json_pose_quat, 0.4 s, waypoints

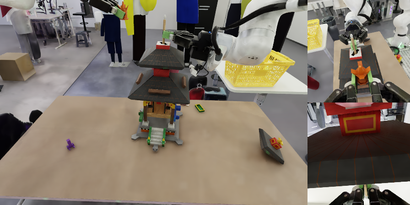R 525 -12 434, 8 98 17, -100 8 0, 8. L 522 139 496, -7 -87 -49, -100 9 -1, 24. Camera -101 18 577, 82 1 -57, 3 -100 2
{"right": {"position": [0.525, -0.012, 0.434], "rotation": [0.561, -0.437, 0.474, 0.520], "gripper": 0.008}, "left": {"position": [0.522, 0.139, 0.496], "rotation": [0.368, 0.580, -0.641, 0.342], "gripper": 0.024}}

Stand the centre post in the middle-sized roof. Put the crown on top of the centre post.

{"right": {"position": [0.525, -0.012, 0.428], "rotation": [0.563, -0.440, 0.475, 0.514], "gripper": 0.000}, "left": {"position": [0.521, 0.138, 0.496], "rotation": [0.369, 0.584, -0.638, 0.339], "gripper": 0.000}}
